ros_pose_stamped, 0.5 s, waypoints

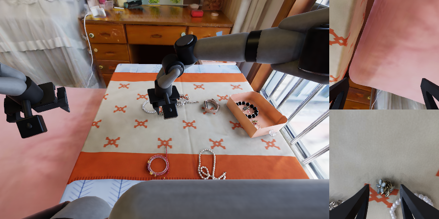R 451 63 21, 0 0 -100, -22 98 0, 38. L 361 400 106, 23 10 -97, -43 90 -1, 89. Base. Camera 65 61 438, 69 -1 -73, -1 -100 0
right_pose: {position: {x: 0.4510, y: 0.0625, z: 0.0209}, orientation: {x: -0.111, y: 0.994, z: 0.000, w: 0.001}}
right_gripper: {position: 0.0381}
left_pose: {position: {x: 0.3615, y: 0.3998, z: 0.1056}, orientation: {x: -0.220, y: 0.967, z: 0.024, w: 0.123}}
left_gripper: {position: 0.0891}
base: {forward: 0.0000, left: 0.0000, turn_left: 0.000}

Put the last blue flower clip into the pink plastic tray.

right_pose: {position: {x: 0.4515, y: 0.0627, z: 0.0184}, orientation: {x: -0.115, y: 0.993, z: 0.001, w: 0.005}}
right_gripper: {position: 0.0328}
left_pose: {position: {x: 0.3613, y: 0.3995, z: 0.1059}, orientation: {x: -0.218, y: 0.968, z: 0.020, w: 0.126}}
base: {forward: -0.0007, left: 0.0003, turn_left: 0.000}
